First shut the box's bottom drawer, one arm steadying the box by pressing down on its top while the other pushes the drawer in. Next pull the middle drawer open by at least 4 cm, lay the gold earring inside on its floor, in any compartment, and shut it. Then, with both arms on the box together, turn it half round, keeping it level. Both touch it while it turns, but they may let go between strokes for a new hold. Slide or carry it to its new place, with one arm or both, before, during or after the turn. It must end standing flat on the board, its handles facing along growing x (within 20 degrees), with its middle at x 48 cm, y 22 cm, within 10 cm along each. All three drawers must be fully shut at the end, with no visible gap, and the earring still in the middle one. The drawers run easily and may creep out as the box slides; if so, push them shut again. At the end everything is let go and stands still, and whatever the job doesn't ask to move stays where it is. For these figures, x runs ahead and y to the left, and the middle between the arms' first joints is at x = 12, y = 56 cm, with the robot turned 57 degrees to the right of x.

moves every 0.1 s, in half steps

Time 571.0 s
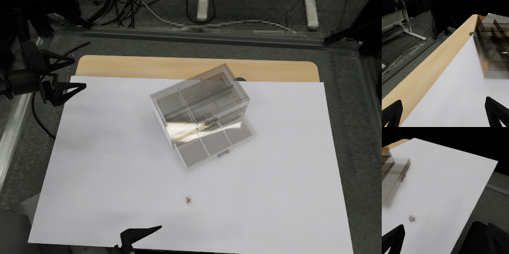C566 R488648249580537546550500413089e347637176 L426646353582536544548498412089e290636270

R514506515499486502469 L523496497497510505482
R528516535498470503469 L543494493495520513482
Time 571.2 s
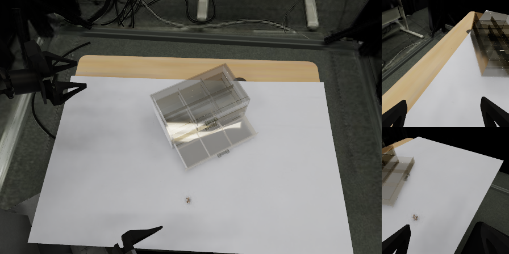C566 R488649252577538552556501417067e350638174 L428646351583540539544498410075e291637273

R543518541497464501482 L561482494495528516492
R549512538496464500500 L567480497498530515500
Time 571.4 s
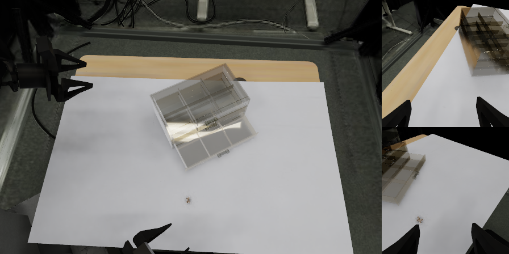C566 R493651256569539561566501425057e360639170 L434644350584545529534498406070e295640283

R545514542497464501500 L568484498497530517500
R546516541496464500500 L567488497497530517500
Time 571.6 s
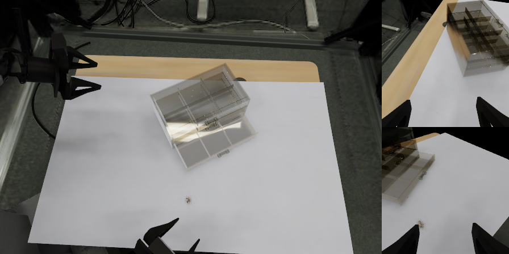C566 R497653259560540569575500434057e371640166 L441643348584551519523498403071e299642294

R543516541496464500500 L564484501500530516500
R541514540496464500500 L561486503502528517500
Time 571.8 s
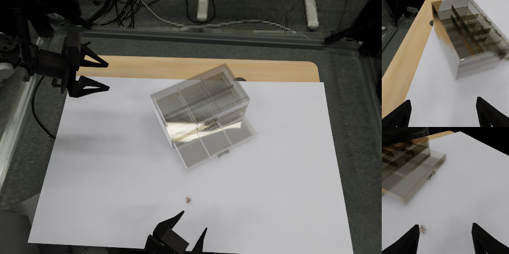C566 R499654263553541574582500442057e379640164 L446643347583555511514498401071e304642302

R539510532497472501500 L551490504503522515500
R533508526497478501500 L544490505503518511500
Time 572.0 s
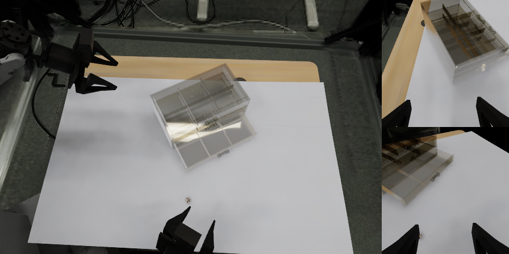C566 R504656266543542580588500453057e391639162 L452641347580560503504499400071e310642315

R525506521498482499500 L535494504502514508500e513468624
R516510524498482499500 L526502504501512510500
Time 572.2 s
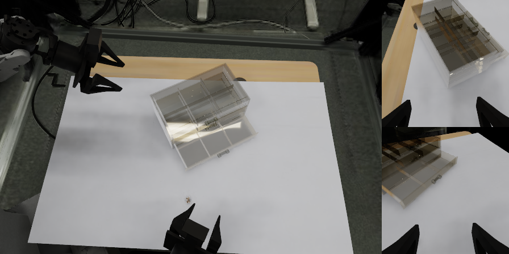C566 R506656269538542582591499459057e396639162 L456641345579561498499498400071e311639324

R517510522497484501500 L524502510505514512500e507442650
R517510522499484502500 L530500513505516512500e521438642
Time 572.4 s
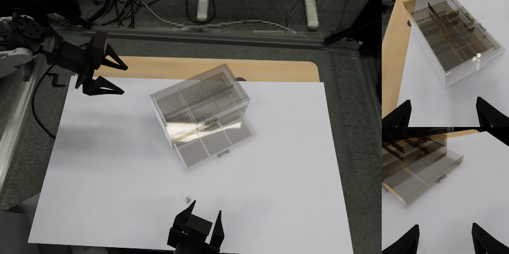C566 R507658271532543584593500464057e401638162 L457642343576564494494497400071e312635336

R522504522500482500500 L535494516506516513500e535434634
R522508522498480499500 L537492520507516511500e544436619
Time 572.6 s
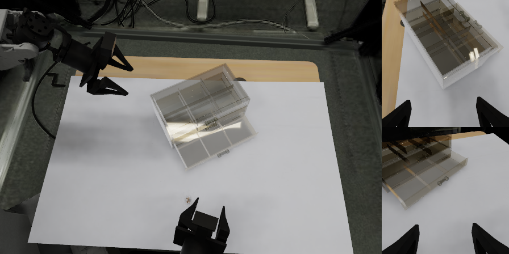C566 R509659273527543586596500471057e406637163 L460642343573567490489498401071e314629347

R521510524497480501500 L539490516506516510500e548438600
R524508523497482501500 L540492514506516510500e552442586
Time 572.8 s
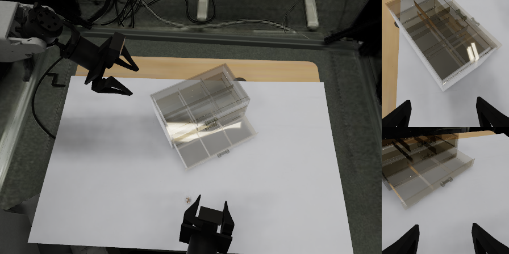C566 R510660275520544588597500478057e411636164 L463642343570570487483498401071e319624355

R523506525498482499500 L540492512507516509500e553444575
R521506524498482499500 L540492512507516509500e557446566
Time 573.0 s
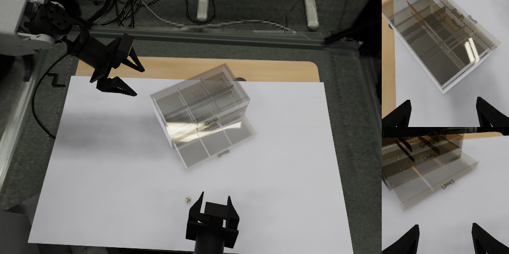C566 R512661278514544589599500484057e416635165 L466643342567573483477499403071e323620361

R521508524498482499500 L541490510506516510500e559448558
R521510524498482499500 L544488512505516507500e560450552
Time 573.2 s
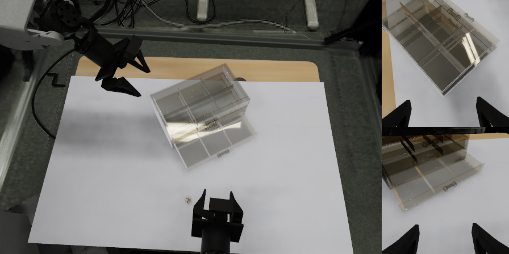C566 R513662280508544589600500491057e421634168 L469643342563575480472499404071e328615366

R522510527497480498500 L546488508505516507500
R522510527496480500500 L546492508507516509500
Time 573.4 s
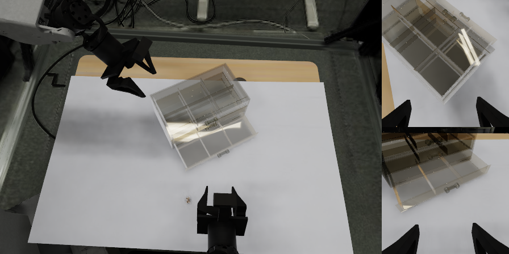C566 R514663283501546589600500498057e426633170 L473643342559578477466498406071e334611370

R525508529498480499500 L549492508507516509500e569446540
R525506529498480499500 L547490507507516509500e569442540
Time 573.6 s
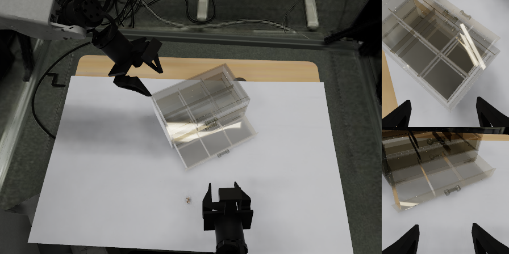C566 R516664285495546589600500506057e431631174 L476644341555580476461499408071e339607373

R524510530498478499500 L548492501506520510500e575440535
R522510534498478499500 L555490505508522510500e582438530
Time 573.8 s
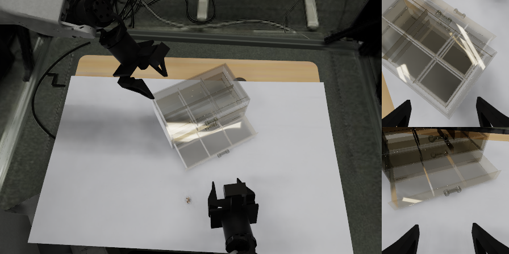C566 R518666286489547588599500512057e435630176 L478645340551582473457498410071e343604375

R523510536498478499500 L563490507511522509500e591436523
R520510542498474499500 L567492500511526509500e599436516
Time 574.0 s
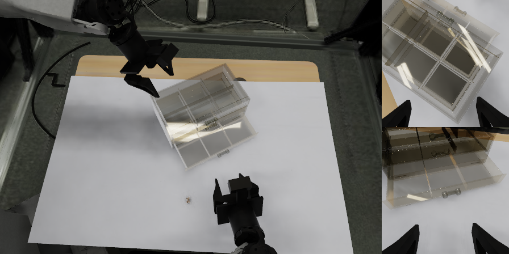C566 R520667289482548586598500520057e440628181 L481645342547584473452498412071e349599377

R522510541498474499500 L570492495510528511500e606434509
R524506542498476499500 L574492497512528512500e610434502
